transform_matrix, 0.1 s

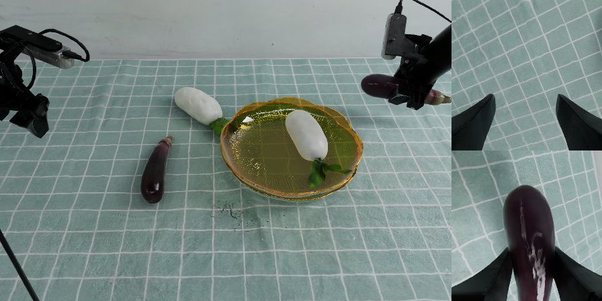R 601 -285 77, 45 15 -88, 87 -28 40, 40. L 441 363 141, 25 4 -97, -40 -91 -14, 67. Camera 1 46 521, 70 0 -71, 0 -100 -1
right matrix: 0.191 0.871 0.452 0.601 0.947 -0.284 0.147 -0.285 0.256 0.400 -0.880 0.077; gripper: 0.040
left matrix: 0.884 -0.399 0.245 0.441 -0.420 -0.907 0.039 0.363 0.207 -0.137 -0.969 0.141; gripper: 0.067

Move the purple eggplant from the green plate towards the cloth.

right matrix: 0.199 0.872 0.447 0.600 0.948 -0.287 0.137 -0.287 0.248 0.397 -0.884 0.080; gripper: 0.000
left matrix: 0.884 -0.398 0.245 0.441 -0.420 -0.907 0.040 0.363 0.206 -0.138 -0.969 0.141
